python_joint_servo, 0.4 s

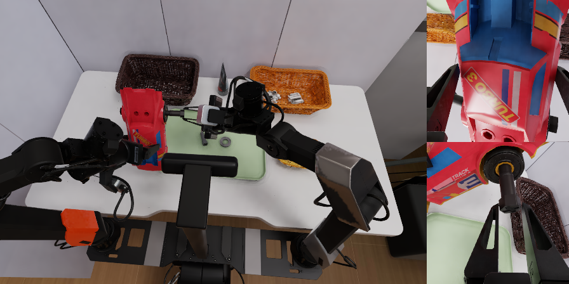R joints 47 98 -75 -8 27 -42, 263 60 271, 24 94 -24, 84 -7 54, 20. L joints -58 68 -69 44 26 147, 197 176 224, 67 -32 -67, 28 95 -17, 90. Camera -109 -34 799, 49 3 -87, 8 -100 1
right.servo_j([0.824, 1.715, -1.317, -0.139, 0.473, -0.733])
right.gripper.move(0.020)
left.servo_j([-1.009, 1.184, -1.200, 0.774, 0.447, 2.563])
left.gripper.move(0.090)

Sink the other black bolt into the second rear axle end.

right.servo_j([0.928, 1.736, -1.480, 0.078, 0.253, -0.728])
right.gripper.move(0.005)
left.servo_j([-1.009, 1.183, -1.200, 0.773, 0.453, 2.561])
left.gripper.move(0.050)
